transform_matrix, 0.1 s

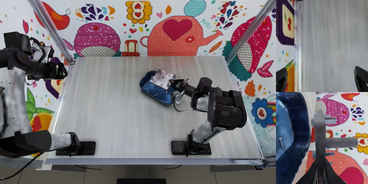R 339 -215 123, 60 79 -14, 11 9 99, 9. L 268 342 307, 46 -1 -89, 0 -100 1, 98. Camera -127 -36 838, 49 1 -87, 0 -100 -1
right matrix: -0.794 0.111 0.598 0.339 0.607 0.091 0.789 -0.215 0.033 0.990 -0.139 0.123; gripper: 0.009
left matrix: 0.888 -0.004 0.459 0.268 0.002 -1.000 -0.012 0.342 0.459 0.012 -0.888 0.307; gripper: 0.098

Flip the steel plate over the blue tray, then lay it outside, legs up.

right matrix: -0.792 0.098 0.602 0.344 0.610 0.098 0.786 -0.216 0.018 0.990 -0.137 0.124; gripper: 0.000
left matrix: 0.888 -0.004 0.460 0.269 0.002 -1.000 -0.012 0.342 0.460 0.012 -0.888 0.307
